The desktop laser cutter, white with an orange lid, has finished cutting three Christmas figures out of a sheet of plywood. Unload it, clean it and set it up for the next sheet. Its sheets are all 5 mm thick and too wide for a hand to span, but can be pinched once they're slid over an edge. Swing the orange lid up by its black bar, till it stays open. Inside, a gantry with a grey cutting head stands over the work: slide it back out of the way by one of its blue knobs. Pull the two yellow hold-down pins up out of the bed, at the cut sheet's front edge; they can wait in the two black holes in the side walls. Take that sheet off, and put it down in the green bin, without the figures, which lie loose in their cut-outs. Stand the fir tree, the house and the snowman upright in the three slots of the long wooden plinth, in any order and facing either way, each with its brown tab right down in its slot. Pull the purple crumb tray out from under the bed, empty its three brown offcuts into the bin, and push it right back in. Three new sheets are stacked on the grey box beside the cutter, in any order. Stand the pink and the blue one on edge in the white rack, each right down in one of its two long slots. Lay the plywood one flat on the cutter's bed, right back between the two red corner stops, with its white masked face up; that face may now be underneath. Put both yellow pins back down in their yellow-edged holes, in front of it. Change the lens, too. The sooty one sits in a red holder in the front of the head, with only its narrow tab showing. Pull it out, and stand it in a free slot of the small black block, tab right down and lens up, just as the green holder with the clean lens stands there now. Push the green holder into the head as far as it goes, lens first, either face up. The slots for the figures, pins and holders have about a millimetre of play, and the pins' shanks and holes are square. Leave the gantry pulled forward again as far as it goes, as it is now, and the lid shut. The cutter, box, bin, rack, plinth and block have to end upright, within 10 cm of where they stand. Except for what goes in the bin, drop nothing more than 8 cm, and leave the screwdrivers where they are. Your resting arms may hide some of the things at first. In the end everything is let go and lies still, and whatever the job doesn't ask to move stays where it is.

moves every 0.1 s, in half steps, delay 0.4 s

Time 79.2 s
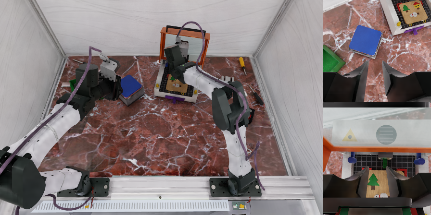C559 R523687421512556582599502484039 L458665374541551576588500452028

R528556512494508497500 L449462468497480499500
R529556511494508497500 L472468479499488498500
R529556511494508497500 L486474488499492498500
R529556511494508497500 L493478492
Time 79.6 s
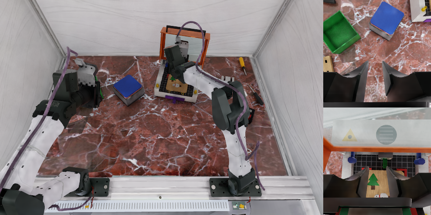C559 R523687421512557581599502484039 L436663361519562576597501475028

R529554511494508497500 L496480493
R529554511494508497500 L495478496
R529556511494508497500 L496478498
R529554511494508497500 L496480498
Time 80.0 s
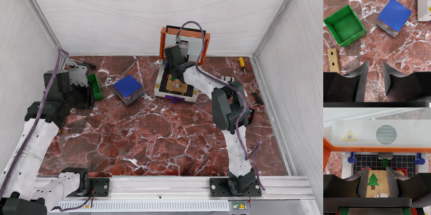C559 R523687421512557581599502484039 L432661358515563576598501481028

R528556512494508497500 L496488498
R529554511494508497500 L498496497
R529556511494508497500
R529554511495508496500
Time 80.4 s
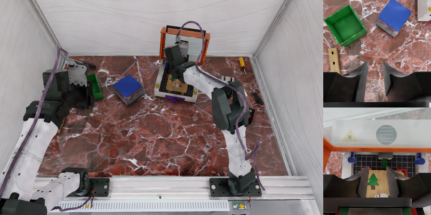C559 R523687421512557581599502484039 L432660358514563577598501481028

R529554511495508496500
R529556511495508496500
R500500500500500500500 L500500500
hold
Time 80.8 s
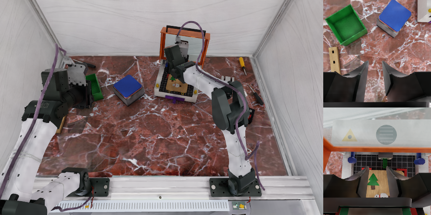C559 R523687421513557581599502484039 L431659357514563576598500482028

hold
hold
hold
hold
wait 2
